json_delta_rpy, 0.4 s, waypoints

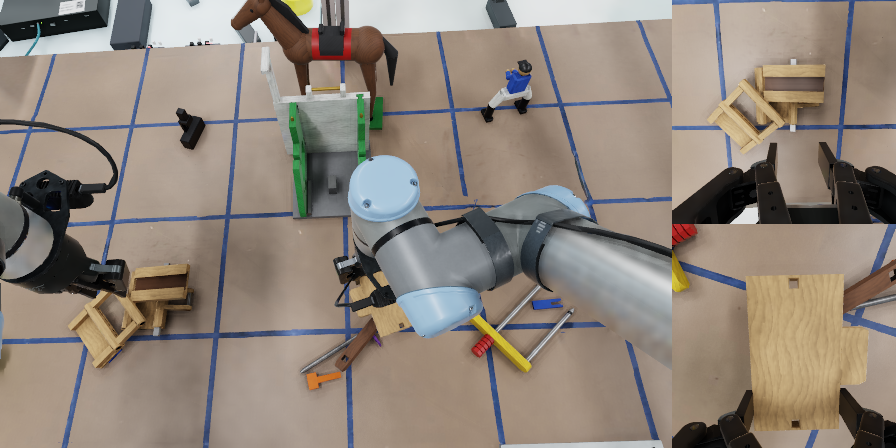R 401 -60 74, 1 -2 -100, -31 95 -2, 76. L 350 344 193, 0 0 -100, 1 -100 0, 39. Camera 175 -20 791, 40 4 -91, -2 -100 -5

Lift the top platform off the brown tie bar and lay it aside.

{"right": {"position": {"x": 115.4, "y": -98.4, "z": -13.0}, "rotation": {"roll": 0.6, "pitch": 0.6, "yaw": 21.7}, "grip": 0.41}, "left": {"position": {"x": 0.1, "y": 0.0, "z": 0.0}}}
